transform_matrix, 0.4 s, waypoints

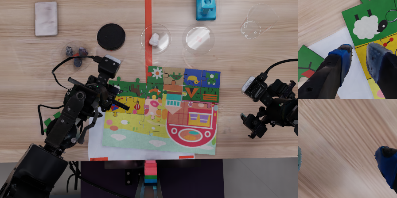R 226 -266 77, 21 23 -95, 76 -64 1, 66. L 280 114 48, 26 -13 -96, -46 -89 -1, 13. Camera 160 3 848, 11 0 -99, -2 -100 0
right matrix: 0.611 0.764 0.206 0.226 0.729 -0.645 0.231 -0.266 0.310 0.009 -0.951 0.077; gripper: 0.066
left matrix: 0.846 -0.465 0.262 0.280 -0.446 -0.885 -0.130 0.114 0.292 -0.007 -0.956 0.048; gripper: 0.013

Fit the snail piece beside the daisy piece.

right matrix: 0.611 0.764 0.206 0.226 0.729 -0.645 0.231 -0.266 0.309 0.009 -0.951 0.077
left matrix: 0.440 -0.876 0.200 0.246 -0.853 -0.477 -0.214 0.173 0.283 -0.076 -0.956 0.051; gripper: 0.043
